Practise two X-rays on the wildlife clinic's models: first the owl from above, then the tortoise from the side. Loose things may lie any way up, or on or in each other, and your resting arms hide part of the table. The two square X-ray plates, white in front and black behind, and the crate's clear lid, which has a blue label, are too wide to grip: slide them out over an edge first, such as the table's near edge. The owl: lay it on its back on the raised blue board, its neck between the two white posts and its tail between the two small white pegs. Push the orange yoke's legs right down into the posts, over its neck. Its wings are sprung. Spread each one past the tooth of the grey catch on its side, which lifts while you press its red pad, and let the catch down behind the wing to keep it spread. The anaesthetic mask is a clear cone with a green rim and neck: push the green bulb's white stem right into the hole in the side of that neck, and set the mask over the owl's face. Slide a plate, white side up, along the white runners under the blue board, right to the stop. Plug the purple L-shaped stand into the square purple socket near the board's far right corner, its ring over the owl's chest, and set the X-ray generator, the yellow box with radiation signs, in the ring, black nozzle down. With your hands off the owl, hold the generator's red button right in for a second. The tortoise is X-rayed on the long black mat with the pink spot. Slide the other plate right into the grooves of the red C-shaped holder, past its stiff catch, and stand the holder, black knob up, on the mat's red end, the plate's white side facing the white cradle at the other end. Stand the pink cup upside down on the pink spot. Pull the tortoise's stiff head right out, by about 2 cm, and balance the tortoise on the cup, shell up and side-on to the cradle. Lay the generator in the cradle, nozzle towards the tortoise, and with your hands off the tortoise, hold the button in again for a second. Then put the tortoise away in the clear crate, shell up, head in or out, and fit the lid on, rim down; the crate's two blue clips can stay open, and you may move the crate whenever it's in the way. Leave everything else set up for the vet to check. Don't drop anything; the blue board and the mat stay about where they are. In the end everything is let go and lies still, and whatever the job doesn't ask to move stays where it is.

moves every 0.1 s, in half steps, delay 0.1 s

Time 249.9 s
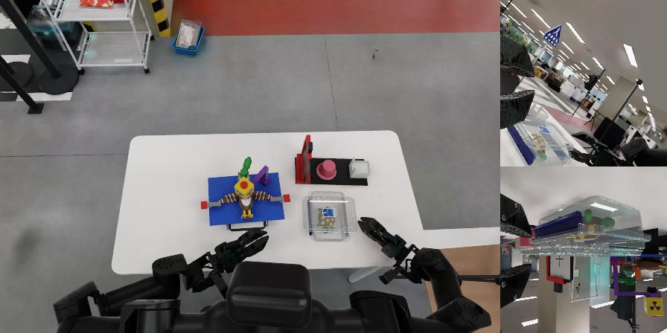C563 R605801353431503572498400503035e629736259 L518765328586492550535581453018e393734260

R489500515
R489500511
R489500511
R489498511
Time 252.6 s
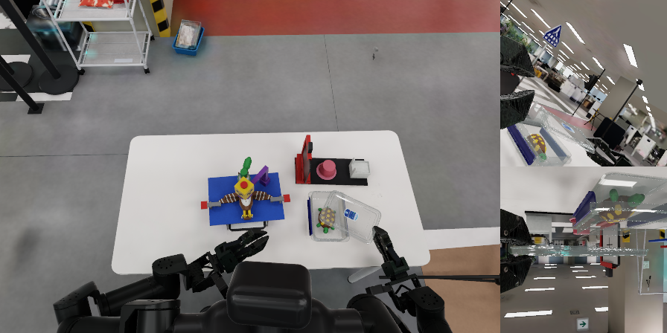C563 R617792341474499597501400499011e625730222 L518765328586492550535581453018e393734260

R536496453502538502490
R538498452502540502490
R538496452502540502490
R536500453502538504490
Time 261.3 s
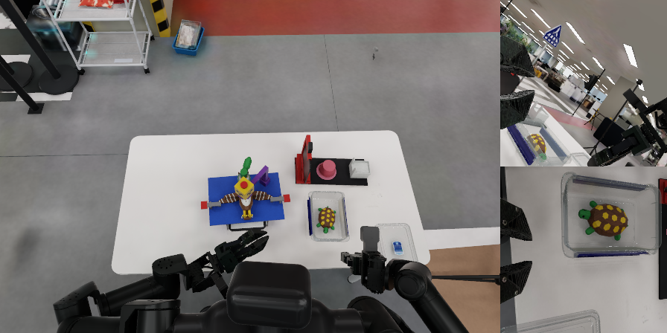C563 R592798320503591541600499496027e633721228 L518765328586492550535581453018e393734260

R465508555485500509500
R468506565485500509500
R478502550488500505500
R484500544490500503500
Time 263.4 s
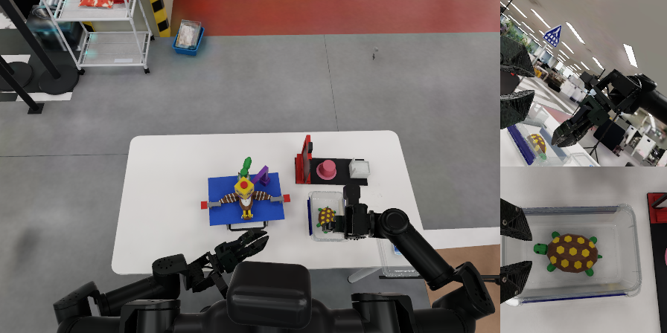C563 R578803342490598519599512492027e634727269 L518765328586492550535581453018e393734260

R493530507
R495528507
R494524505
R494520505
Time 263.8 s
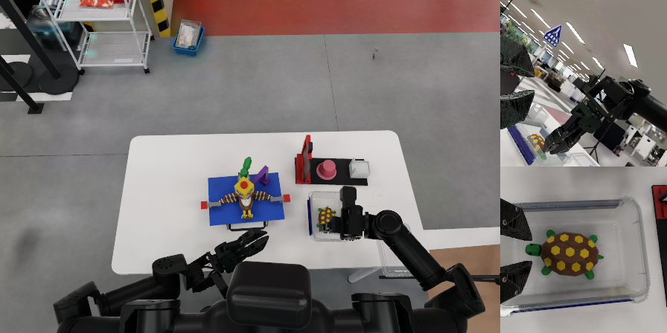C563 R577809343490598519599512491027e631731269 L518765328586492550535581453018e393734260

R496514504
R496514502
R498514504
R496514502
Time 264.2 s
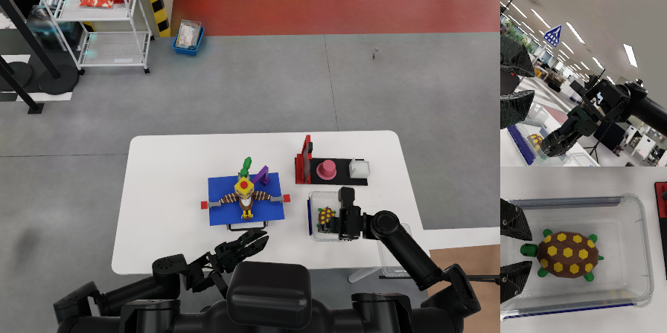C563 R576812344490598519599512491027e630733269 L518765328586492550535581453018e393734260

R496514502
R496508502500500502472
R498502502500500502472
R500500502500500500480
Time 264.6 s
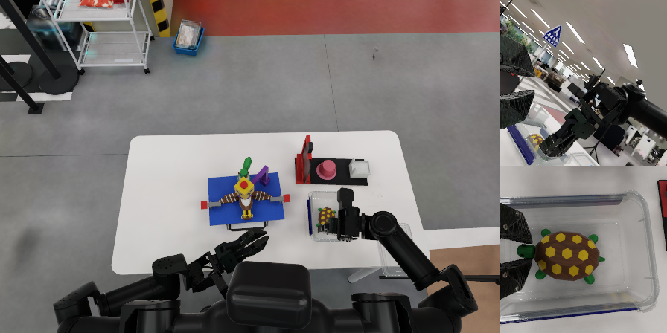C563 R576814344489598519599513491019e629734270 L518765328586492550535581453018e393734260

R500500502500500500483
R500500502502502500483
R500500500502502500483
hold
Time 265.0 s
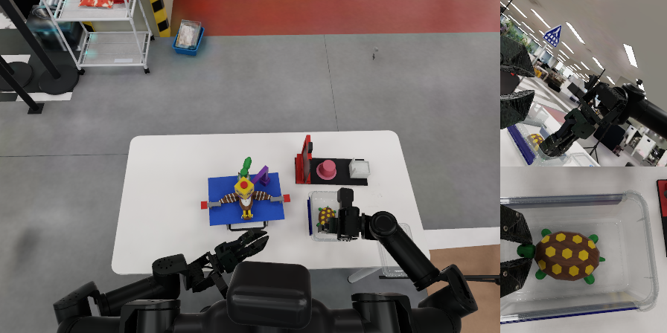C563 R576814344490598519599512490018e629735269 L518765328586492550535581453018e393734260

hold
hold
hold
R500468500 L485498507510502497540
R500440502 L469496513520504494540
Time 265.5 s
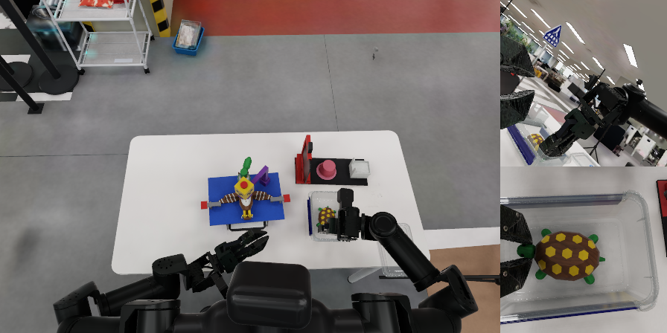C563 R576814343489598519599513490018e629734269 L518765328587490549535582454022e393734260

R503434510 L466502521520504496540
R505434510 L466498521520504496540
R503428508 L464494521522504496529
R503432510e524454516 L466498521518504496519
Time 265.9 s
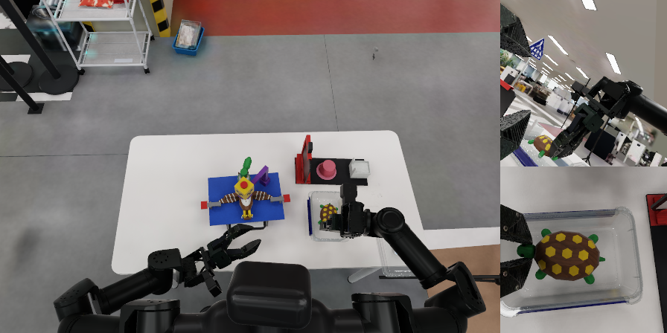C563 R575801343489598518599513490018e632730270 L511764331588481544537586465072e393734263

R484438505503500510490e525450508 L474494524520504496507
R469442495502500518490 L480488526522504496500
R469450495503502516490 L484488528520504496500
R461460491504502520490 L517484529512502497500
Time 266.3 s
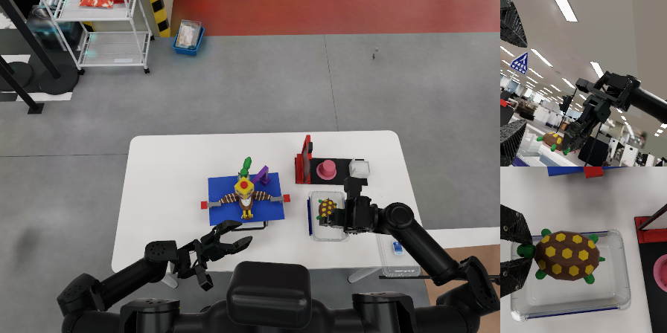C563 R571789343481596519597522490018e636722270 L506763334588472538538589475086e395735266

R447464487503502528490 L549478532
R457474488502502524490 L553474525
R457472488502502524490 L527482514
R446466485503502528490 L507494505
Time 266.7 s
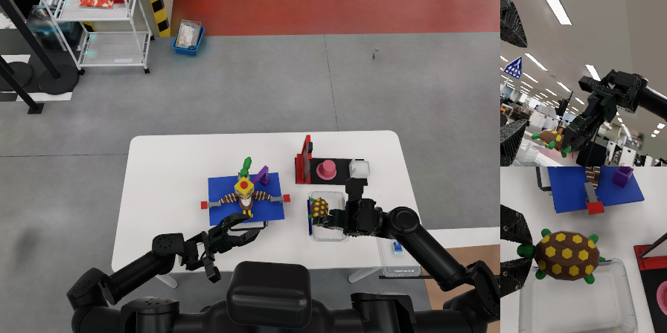C563 R562783342466592521592537489018e638720267 L512760339588471536539589478086e399739270

R457472488502502522490e508488481
R455474488502502524490e506492479
R447468487503504528490
R457474486502502522490
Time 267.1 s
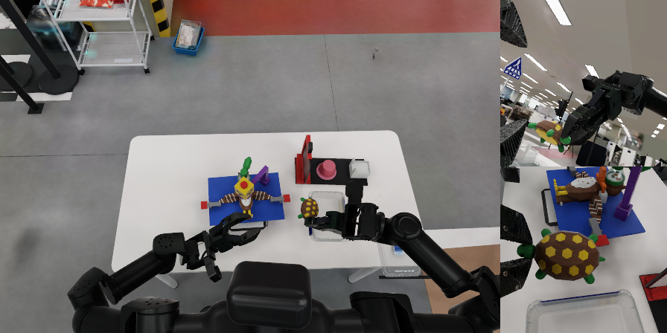C563 R550776339448582524582556489018e639719263 L513759339588470536539589478086e399739270

R453472486502502524490
R443466487503504530490
R451472488502502526490
R453472488502502526490
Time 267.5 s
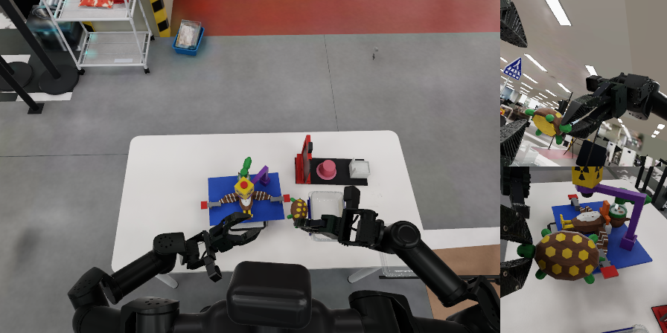C563 R540770336434571526571570489018e637723258 L513759339588470536539589478086e399739270

R445466487503502530490
R453472486502502524490
R453472490502504524490
R451468490502504526490
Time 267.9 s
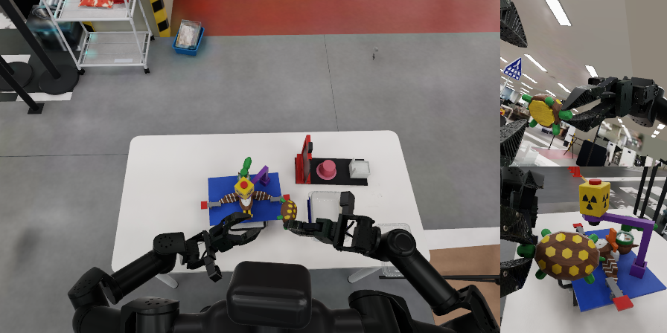C563 R531765334424559527559580489018e635728254 L513759339588470536539589478086e399739270

R453470486502502526490
R471484493501502514490
R477488494501500512490
R475486494501500512490
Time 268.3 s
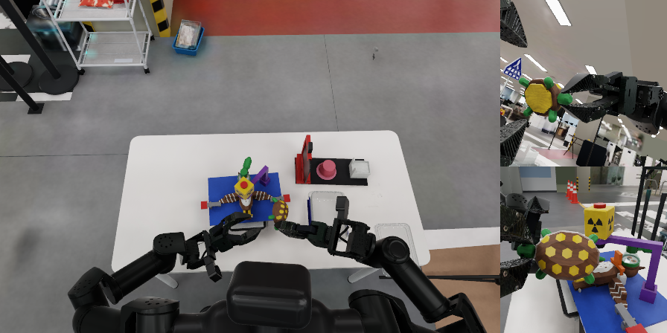C563 R523759332416546530545589490018e631735250 L513759339588470536539589478086e399739270

R475486494499502512490
R480486496501502510490
R484490495501500510490
R486492495501500508490
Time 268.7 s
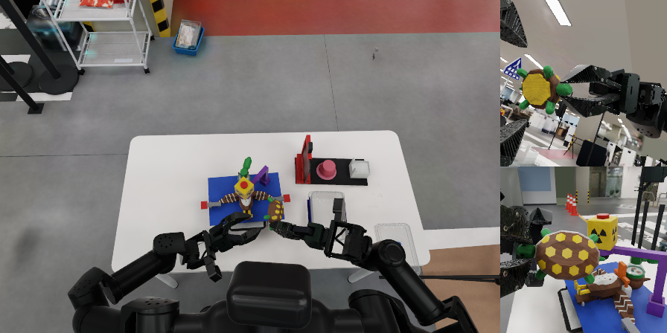C563 R519757331413539531538592490018e628737248 L513759339588470536539589478086e399739270

R486494497501500506490
R486490497501502508490
R486490497501502508490
R492494497
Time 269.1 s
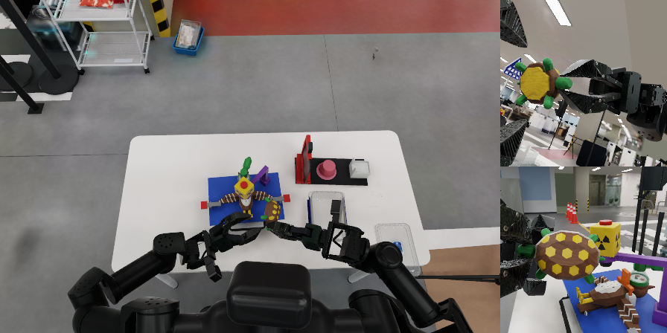C563 R516756330412535531533594490018e627739247 L513759339588470536539589478086e399739270

R496496500
hold
hold
L515494509
L530488517
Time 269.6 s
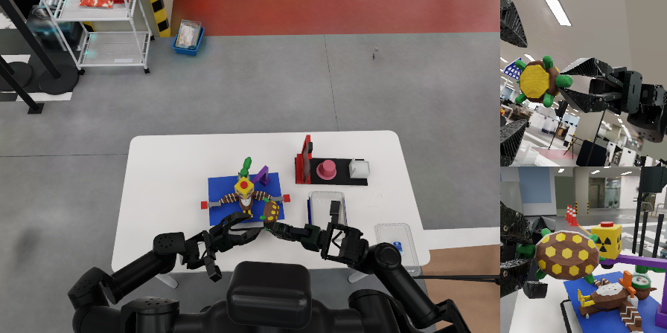C563 R515755330411534532532594490018e626740246 L514759340588470536539590478086e400739270

L536482519502500496500
L536482519
L536486521500498498500
L532486519
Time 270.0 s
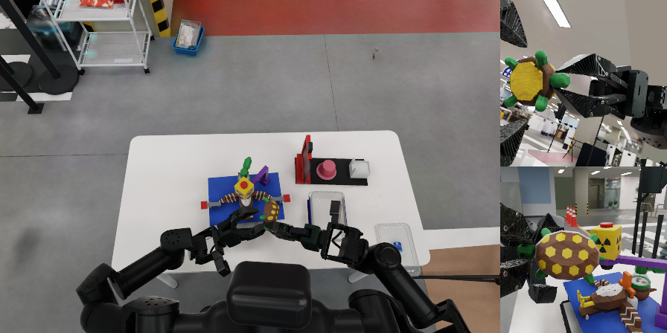C563 R515755330411534532532594490018e626740246 L520757343588469536540589479086e403742273

L521490508
L508494503500500498460
L502498500500500498460
L502500500500500498460
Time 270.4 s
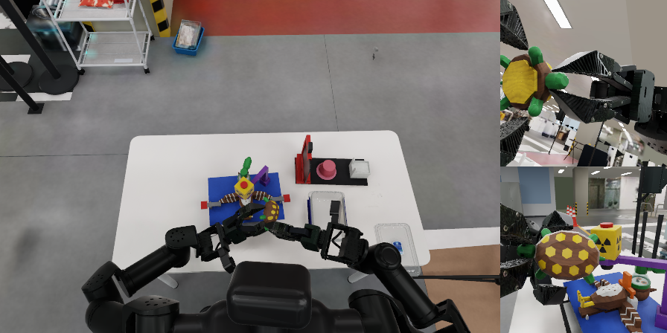C563 R515755330411534532532594490018e626740246 L524755346587468537541589480072e406744274

L502502498500500500460
L502502498500502500460
L500500498500502500460
L503502508
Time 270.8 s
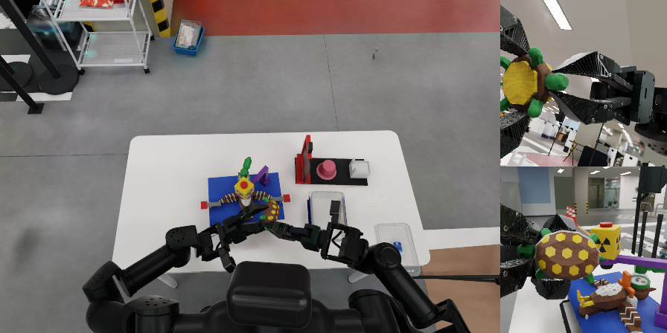C563 R515755331411534532532594490018e626740246 L524755346587468537542589480064e406744275

L505504516
L503502516
L503502514
L503502514
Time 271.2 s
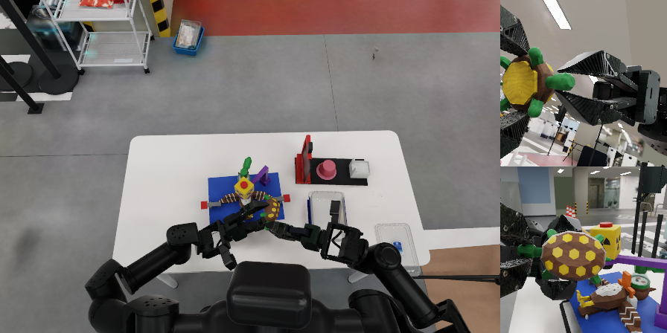C563 R515755331411534532532594490018e626740246 L524755348587468537542589480064e407745276

L503504516
L503502510
L503502512
L503502514
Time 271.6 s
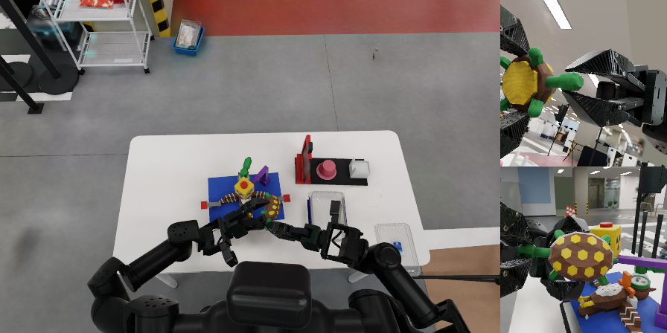C563 R515755330411534532532594490018e626740246 L525755350587467537542589480064e409745278

L503502510
L500502504
hold
hold
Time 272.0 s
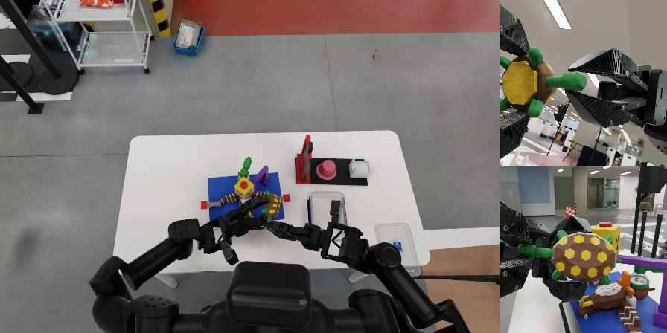C563 R516755331411534532532594490018e626740246 L525755351587467536542589479064e409745279

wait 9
L498502502498498500521
L498502502498498500521
L500500502500500500519
R509506511 L500500498500502500510
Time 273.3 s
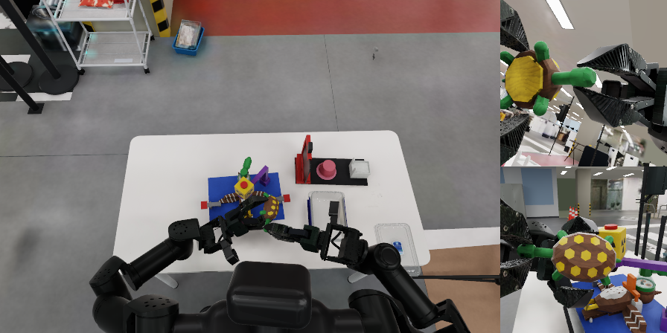C563 R514754329411533530532594491018e626740246 L525756352587468537542588479078e409745279

R509506509
R505504508
R502502504
hold
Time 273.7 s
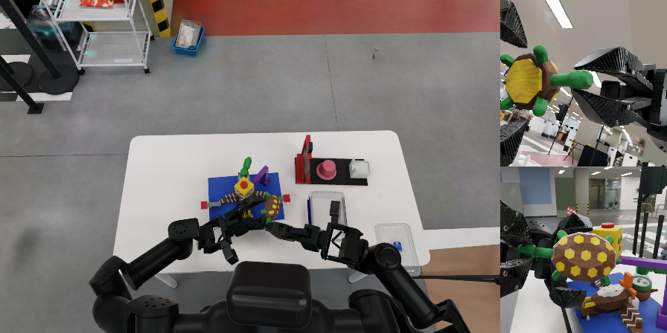C563 R515755330411533531532594490018e626740246 L525756352587468537541589479085e409745279

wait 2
L475508488
L448518477
L448524479
R525512514501502490490 L448518483498498504500
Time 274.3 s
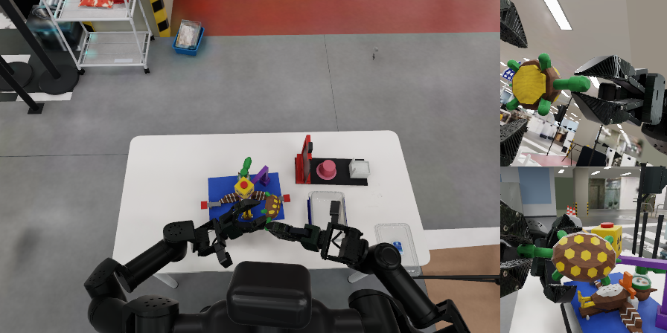C563 R515755330411533532532594490018e626740247 L519757349587467536542588479085e406743277

R551522528504504480490 L442512481
R564526536506506475490 L434512480498498504500
R540516520503502484490 L461508486
R540516520503502484490 L457504486496498504500
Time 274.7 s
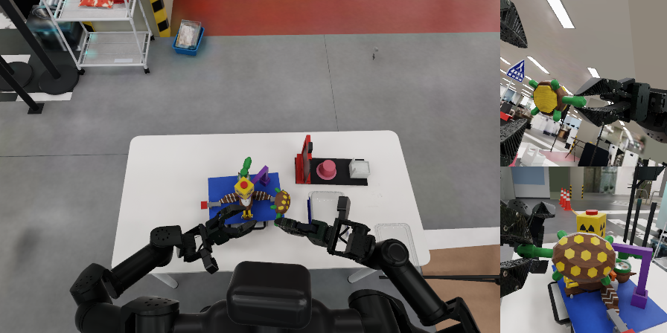C563 R524759335417543535543590491018e629736248 L508760346588470538540589479085e399738272

R551520528504504480490 L444500481497498506500
R564526536506506475490 L428504480495498509500
R540518520503502484490 L455500488
R540516520503502484490 L457502488496498504500
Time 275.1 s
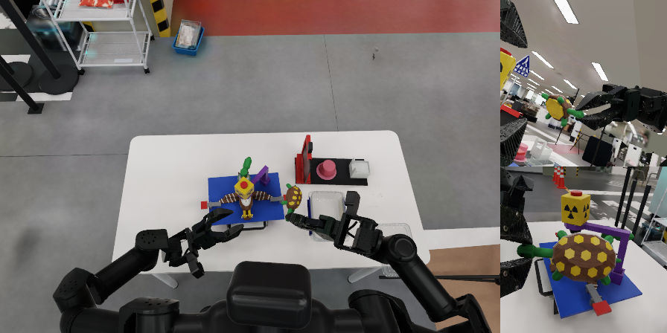C563 R534763341425553539554583492018e633732250 L498760342588474539537590477085e393731268

R551520528504504480490 L444500483496498504500
R562524537504506476490 L428504480497496508500
R538514523503504484490 L455502486499498506500
R540514524503502484490 L457502486496498504500
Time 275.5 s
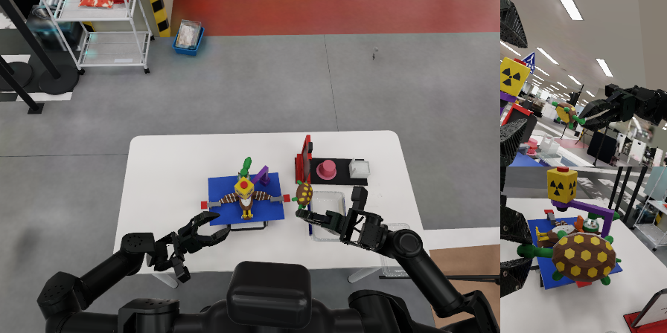C563 R543767346434562542565575491018e635728252 L487760340589478541534591475085e388724264

R551520530504504480490 L444500481496498504500
R564526538504504476490 L430504480495498509500
R538514523503502484490 L455504486497500506500
R537516527500500482490 L482502498
